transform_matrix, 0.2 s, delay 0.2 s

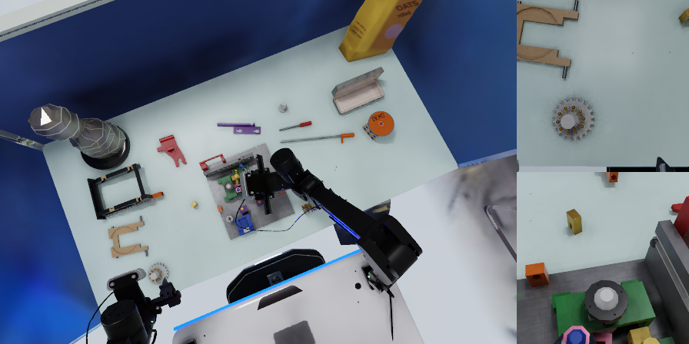R 384 -20 64, 19 84 -50, 97 -23 -1, 13. L 230 272 194, 47 -1 -88, -2 -100 0, 79. Camera 284 -35 968, 14 -6 -99, -37 -93 0
right matrix: 0.121 0.974 0.191 0.384 0.486 -0.226 0.844 -0.020 0.865 -0.009 -0.501 0.064; gripper: 0.013
left matrix: 0.884 -0.022 0.466 0.230 -0.018 -1.000 -0.013 0.272 0.466 0.003 -0.885 0.194; gripper: 0.079

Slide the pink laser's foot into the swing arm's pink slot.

right matrix: 0.107 0.978 0.181 0.399 0.491 -0.210 0.846 -0.053 0.865 -0.002 -0.502 0.070; gripper: 0.000
left matrix: 0.884 -0.021 0.466 0.230 -0.017 -1.000 -0.013 0.272 0.466 0.003 -0.885 0.194
